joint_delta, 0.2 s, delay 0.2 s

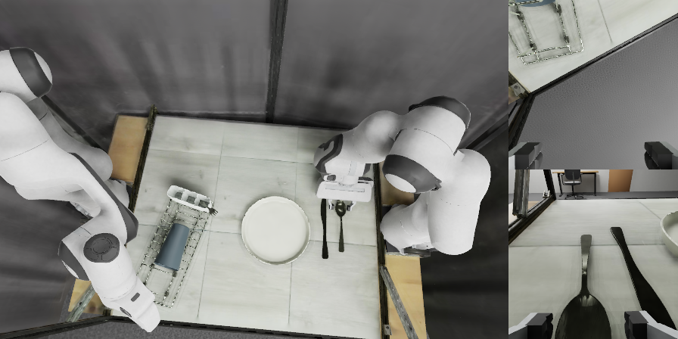R joints -12 24 -28 -157 63 120 -141, 58 -322 23, -77 0 -64, 0 100 0, 52. L joints -47 -27 16 -161 -25 158 -48, -348 298 291, -50 -2 -87, -40 -88 25, 76. Camera -266 -5 1234, 34 2 -94, 9 -100 2

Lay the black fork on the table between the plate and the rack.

R508442462487438495554501 L500500500500500500500501
